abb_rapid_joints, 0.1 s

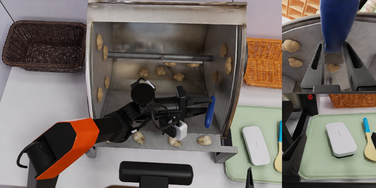R joints -1 0 -1 2 0 2, 128 -334 106, 100 -2 -6, -2 -100 -3, 94. L joints -52 114 -70 -47 -30 64, 268 -139 239, 14 -99 0, -46 -7 -89, 27. Camera -13 20 874, 43 3 -90, 7 -100 0
T_ROB_R: MoveAbsJ [-0.7,-0.5,-0.6,2.3,-0.2,1.6], vmax, fine, tool0;
T_ROB_R: g_MoveTo 93.8;
T_ROB_L: MoveAbsJ [-52.3,113.8,-69.6,-46.7,-30.2,63.9], vmax, fine, tool0;
T_ROB_L: g_MoveTo 26.7;

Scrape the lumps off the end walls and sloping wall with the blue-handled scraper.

T_ROB_L: MoveAbsJ [-51.1,115.7,-72.0,-45.2,-30.0,63.7], vmax, fine, tool0;
T_ROB_L: g_MoveTo 0.0;
